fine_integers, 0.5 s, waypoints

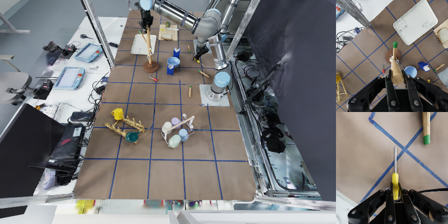R 114 -107 19, -2 2 -100, 77 64 0, 18. L 617 8 382, 0 -1 -100, -63 -77 1, 35. Camera 447 1137 1015, -2 -49 -87, -100 -1 3
11413,-10656,1943,-13273,-28246,-110,1802,61666,833,38152,29537,-10519,22,3491

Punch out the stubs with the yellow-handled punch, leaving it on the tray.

11551,-10619,17172,-13296,-28256,-153,30,61667,819,38165,29535,-10517,42,8
